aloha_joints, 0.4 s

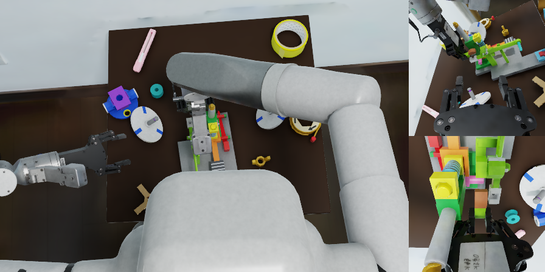R joints 75 0 -116 -59 -24 -27 53, 426 32 114, 8 1 -100, -13 99 0, 14. L joints -17 67 65 -79 -12 -56 -19, 307 201 191, 27 -92 -28, -86 -11 -50, 53. Camera 10 23 1291, 28 -1 -96, -3 -100 0
[-0.291, 1.162, 1.140, -1.384, -0.205, -0.973, -0.327, 0.76, 1.304, 0.001, -2.023, -1.031, -0.414, -0.467, 0.922, 0.20]

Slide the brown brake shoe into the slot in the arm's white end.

[-0.291, 1.162, 1.140, -1.384, -0.205, -0.973, -0.327, 0.78, 1.299, -0.006, -2.022, -1.028, -0.428, -0.475, 0.900, 0.00]
